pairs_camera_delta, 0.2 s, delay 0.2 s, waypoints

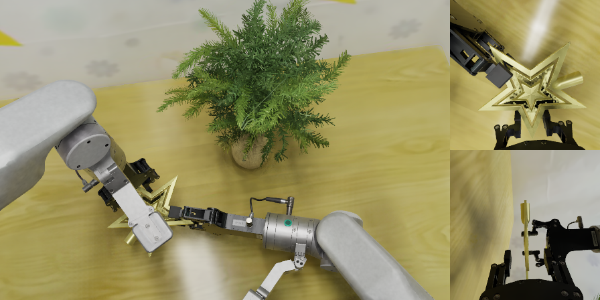R -69 109 838, -98 -13 16, -10 -36 -93, 46. L -146 71 854, 15 38 91, -78 61 -12, 31. Camera 893, 0 -42 -91

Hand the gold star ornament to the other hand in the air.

R: position x=+0 y=+0 z=+0 rotation rx=+0.0 ry=+0.0 rz=+0.0 grip=-1 | L: position x=+5 y=+0 z=+0 rotation rx=+0.0 ry=+0.0 rz=+0.1 grip=-31
